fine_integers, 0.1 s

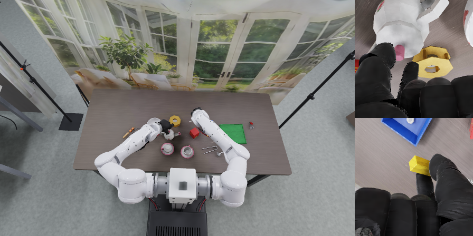R 562 -126 129, -14 8 -99, -98 10 15, 9, tips 17 -131 190, 17 -154 186, -3 -123 118, 10 -123 107, 24 -121 99. L 474 89 95, -17 -40 -90, 98 -18 -10, 25, tips -22 123 196, -20 157 194, -28 122 116, -12 121 111, 6 120 103. Camera -155 36 1408, 49 -1 -87, 2 -100 2
56201,-12644,12884,20604,-22973,-2414,910,1688,-13136,19048,1711,-15397,18550,-256,-12300,11848,998,-12338,10745,2356,-12052,9924,47428,8852,9459,21893,18716,-5850,2530,-2160,12340,19604,-2001,15715,19437,-2752,12239,11644,-1187,12064,11131,614,11957,10343

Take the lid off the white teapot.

56202,-12646,12885,20603,-22976,-2410,0,1652,-13173,19045,1685,-15473,18602,-256,-12300,11848,998,-12338,10745,2356,-12052,9924,47288,8739,8530,21964,18691,-5887,2764,-2141,12358,19597,-1988,15691,19425,-2752,12239,11644,-1187,12064,11131,615,11956,10344
